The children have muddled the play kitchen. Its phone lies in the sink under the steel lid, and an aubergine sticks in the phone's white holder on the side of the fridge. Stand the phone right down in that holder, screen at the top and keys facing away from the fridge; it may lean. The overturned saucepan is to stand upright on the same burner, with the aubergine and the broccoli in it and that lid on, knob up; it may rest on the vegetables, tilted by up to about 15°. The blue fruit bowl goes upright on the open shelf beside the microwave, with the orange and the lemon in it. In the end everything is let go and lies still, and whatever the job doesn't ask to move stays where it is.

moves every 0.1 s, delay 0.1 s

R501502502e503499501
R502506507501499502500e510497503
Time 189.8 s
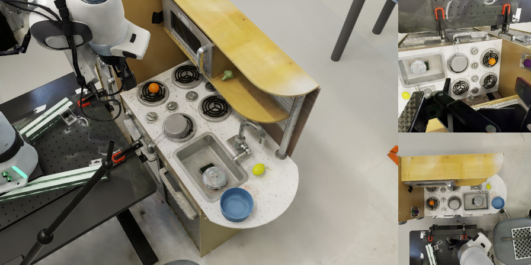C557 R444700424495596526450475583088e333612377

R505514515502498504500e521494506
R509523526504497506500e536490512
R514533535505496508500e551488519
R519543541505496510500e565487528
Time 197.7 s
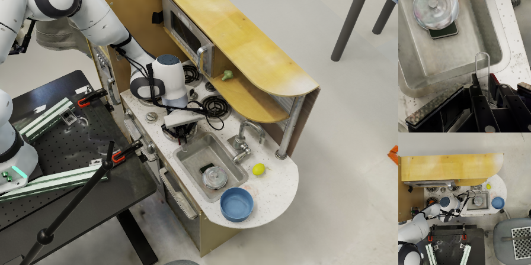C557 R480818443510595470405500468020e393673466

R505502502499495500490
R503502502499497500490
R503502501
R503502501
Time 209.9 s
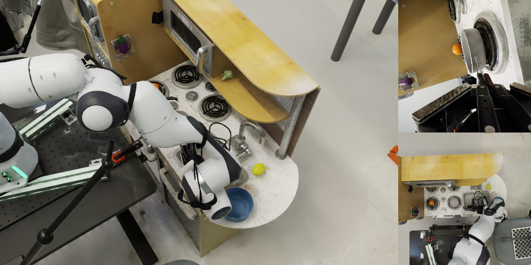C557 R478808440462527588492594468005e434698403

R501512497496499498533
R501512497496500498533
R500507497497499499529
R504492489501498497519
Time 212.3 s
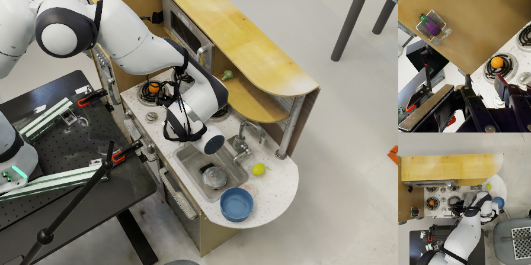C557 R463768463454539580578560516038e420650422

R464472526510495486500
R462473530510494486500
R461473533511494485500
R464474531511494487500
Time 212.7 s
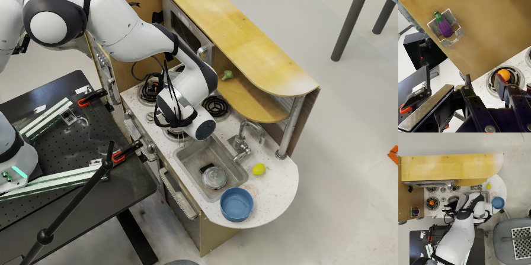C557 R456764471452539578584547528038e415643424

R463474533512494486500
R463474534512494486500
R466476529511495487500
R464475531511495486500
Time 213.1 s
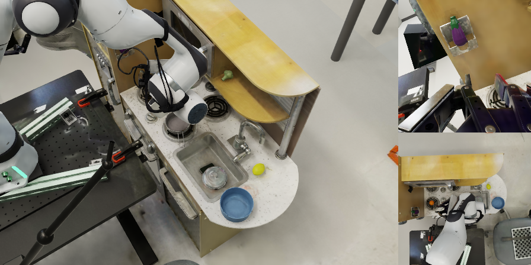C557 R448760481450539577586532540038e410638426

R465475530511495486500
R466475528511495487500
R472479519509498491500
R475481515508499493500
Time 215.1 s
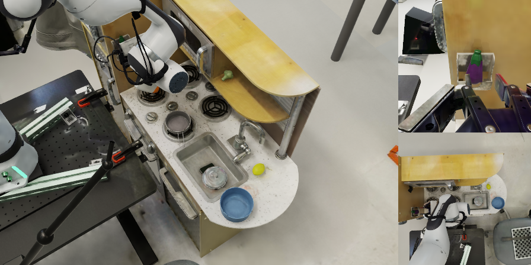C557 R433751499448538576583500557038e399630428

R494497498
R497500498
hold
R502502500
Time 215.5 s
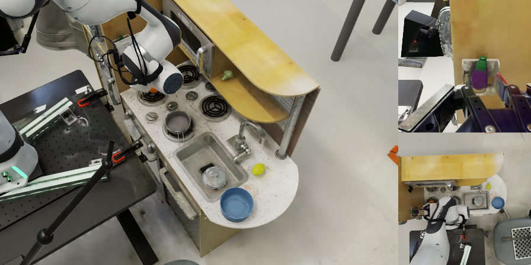C557 R431750499449537577583499555038e398628427

R502502500
R502502501
R499505508
R496509515
R492512521
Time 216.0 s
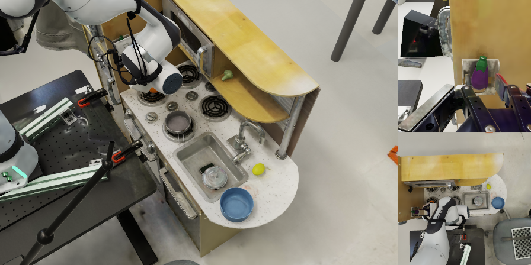C557 R431750499449537578584499555038e397628427

R488516524499499501500
R487518524
R487518523
R491515518
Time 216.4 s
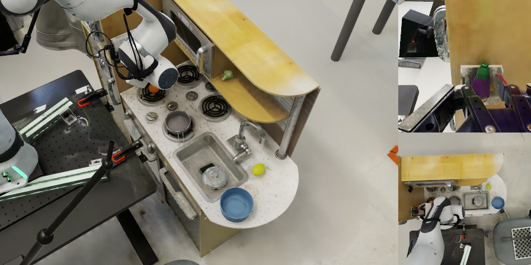C557 R427752505449537578583499555038e397628430

R495512514
R499509510
R502507507
R503506505
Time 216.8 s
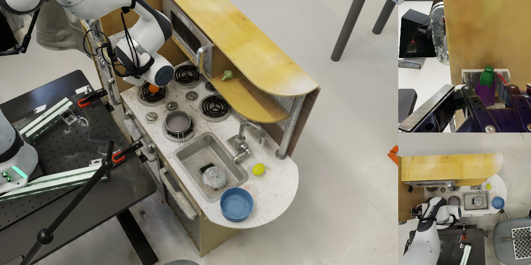C557 R424754509449538577584500555038e396629432

R503506504
R503507504500500500462
R502506504500500500462
R502505503500500500465
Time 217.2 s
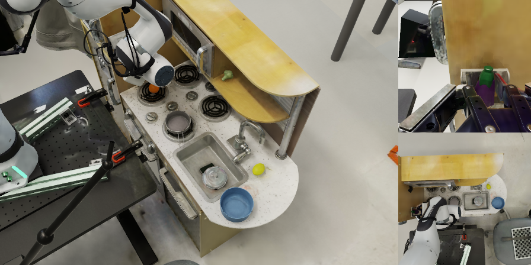C557 R424755509449538577584500555030e397630432

R502502501500500500475
R503492500500500500477
R504483499500500500477
R512479487496498497477
R519475475492496495490
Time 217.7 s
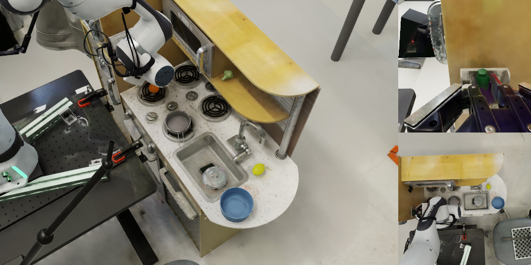C557 R425755510449538577583500555023e397630432

R519475473492497495490
R524484466489496492490
R522495461487495490490
R516500466488494491490
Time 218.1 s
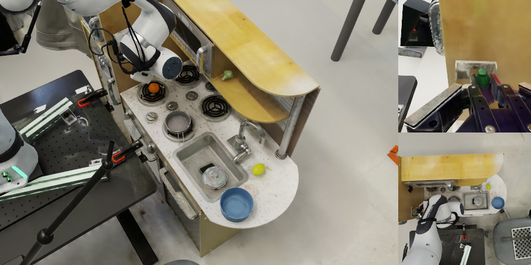C557 R432752503449547572581497559023e395627430

R516506467487493489490
R517512466486492486490
R512508474488494489490
R513509473488493487490
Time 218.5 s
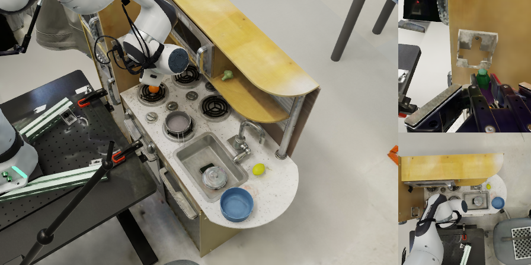C557 R438756494452561563577494564023e394626429

R515512469487492485490
R512507473490494488490
R514508471490493487490
R516511467488491485490
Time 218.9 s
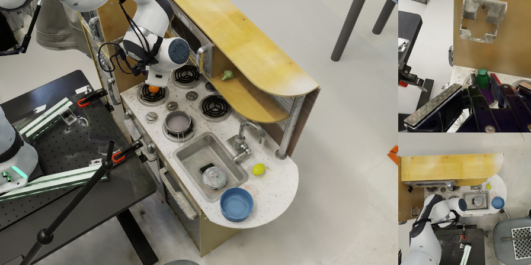C557 R444762488458574552572492569023e393626430

R511508472490493488490
R512511470489492487490
R514516466488491485490
R509513470490493489490
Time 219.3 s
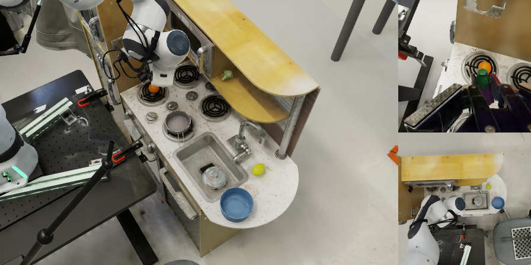C557 R451767481468586540564489576023e392626431

R510517470489492487490
R514522469488492485490
R518529470486491482490e492508521
R519534472485490480490e493513527
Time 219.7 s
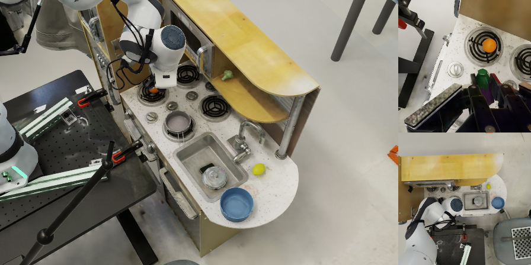C557 R456772476477592531559487580023e391627434

R520539476484490479490
R521541481485491479490
R514530484489494485490
R515531487490494485490
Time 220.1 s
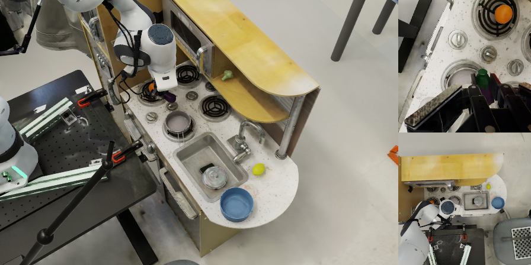C557 R463783471496599516549488586023e390633442

R520531489490494484490
R518524492493495487490
R518529494493495487490
R520533495492495486490
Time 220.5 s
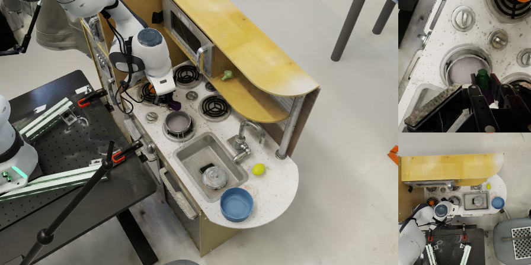C557 R467793469510599507543489590023e391640450

R518536496493496488490
R514537496495497491490
R511528497497498494490
R511523497499499497490
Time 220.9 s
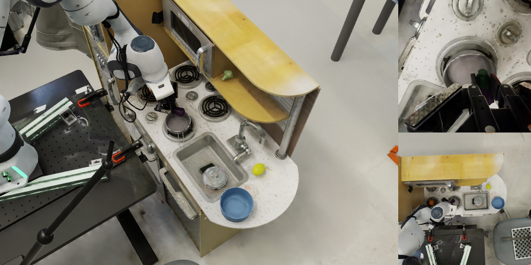C557 R470803468521598501538491592023e394650456

R511516497
R510513498
R508510498
R507508499
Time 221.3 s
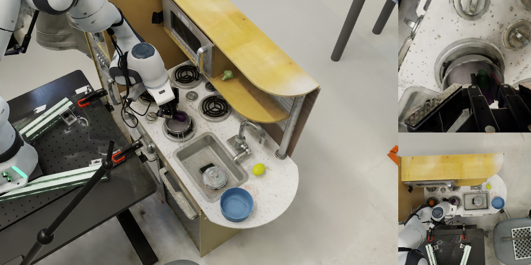C557 R471810468522598500538491592023e397656457

R506506499
R505506499
R505506499
R505506498
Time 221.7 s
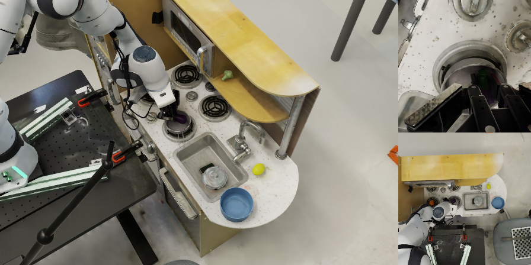C557 R471813468522598501538491592023e399659457

R505503498
R505500498
R504500498
R503500498
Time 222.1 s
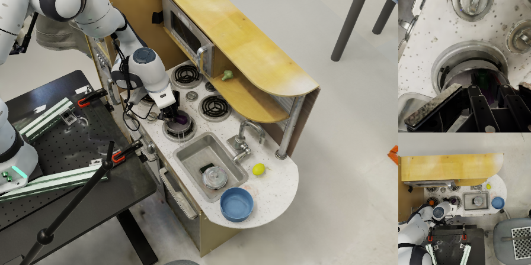C557 R472815468523597501538491592023e400660457

R503500498
R502500498
R501500498
hold
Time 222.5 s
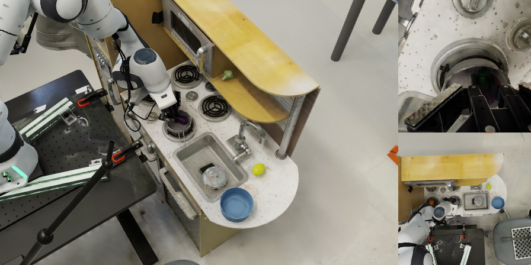C557 R473815468523597501537490592023e401660456

hold
hold
hold
R499500500500500500514
R500501500500500500508
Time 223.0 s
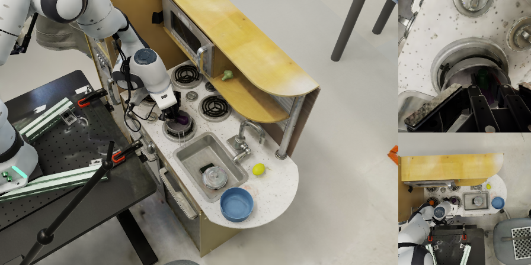C557 R473815467523597501537490592023e401660456

R499500500500500500508
hold
R501491501
R502485501499500500500
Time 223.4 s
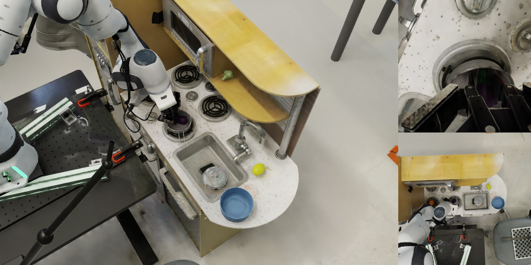C557 R472815467522597501537491592031e401661456

R501472501
R500461501498501502500
R498443499499499504509
R497429494500496506509
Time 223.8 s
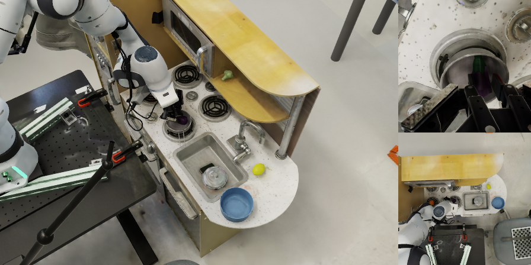C557 R476811467525597500536491593032e398658457

R500421484502491508507
R503418475505488510500
R505419468507484510500
R505420466508482511500
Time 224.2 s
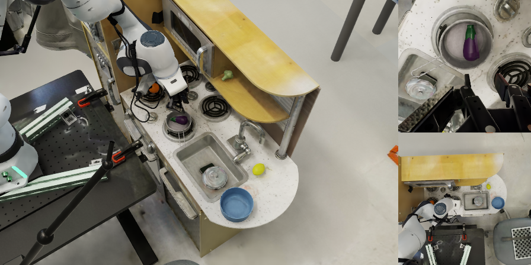C557 R482791465523597502527491596040e393645452

R504424469509480509500
R503427473509479508500
R501437480508479505500e486458452
R500445484507479502500e486466459
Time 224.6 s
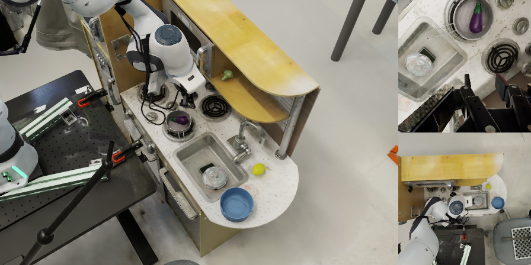C557 R490770456517598514509485598040e394631437

R499457490507480498500
R499467494506480495500
R498478499507481492500
R499485504507481489500
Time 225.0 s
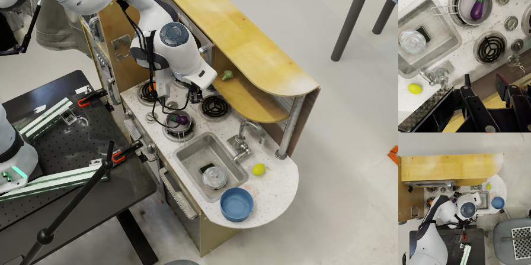C557 R496757452518596523488479597040e393625428

R501490506507482485500
R503493507507482483500
R504494508507482482500
R506494507507482481500
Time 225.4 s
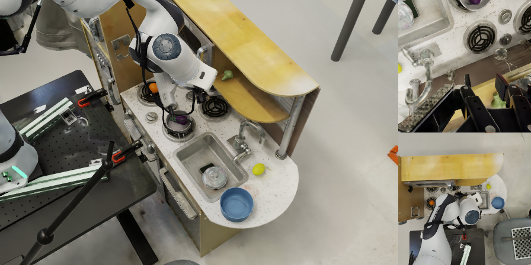C557 R499756455528590534467475591040e395624424

R510491508507482481500
R514490509507482480500
R517490511507482479500
R517492514508481480500
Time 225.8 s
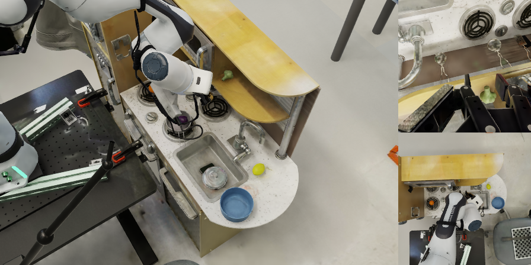C557 R502755456538581546447478582040e398625420

R518494514508481480500
R519496514508481480500
R515498511506486485500
R514498510505487486500
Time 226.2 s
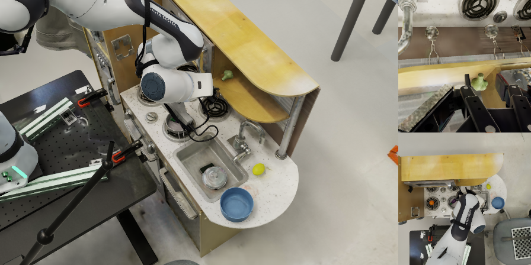C557 R506754459543569558430485570040e401626417

R512497511505488487500
R512496512506488487500
R509496508505491491500
R509497506505492492500
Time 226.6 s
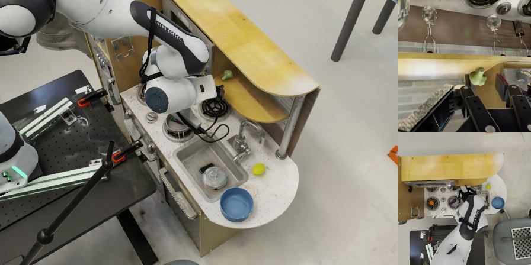C557 R509754461545561565421492561040e404628416

R509496507505491491500
R509495508505490489500
R509496508505491490500
R506497506504493493500
